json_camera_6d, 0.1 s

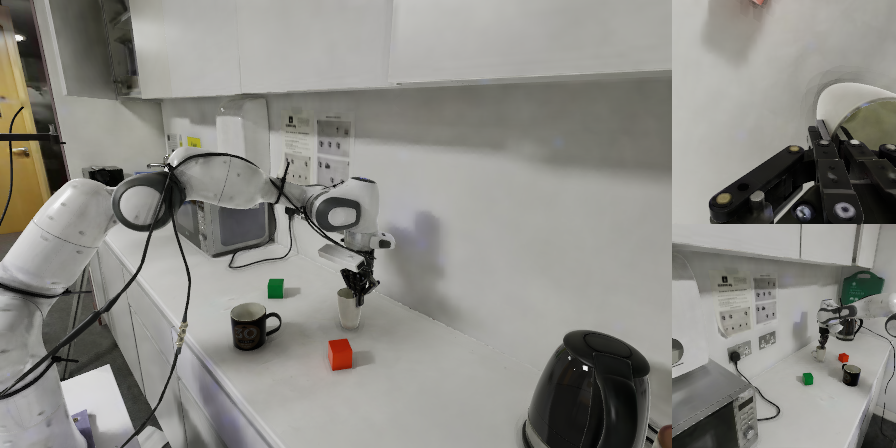R 61 216 942, -3 96 28, -70 -22 68, 5. Camera 577, 3 -95 -30
{"arm": {"position": [0.061, 0.216, 0.942], "rotation": [-0.710, 0.182, -0.680, -0.704, -0.220, 0.676], "gripper": 0.005}}

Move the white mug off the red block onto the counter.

{"arm": {"position": [0.063, 0.220, 0.950], "rotation": [-0.728, 0.188, -0.659, -0.685, -0.236, 0.690], "gripper": 0.045}}
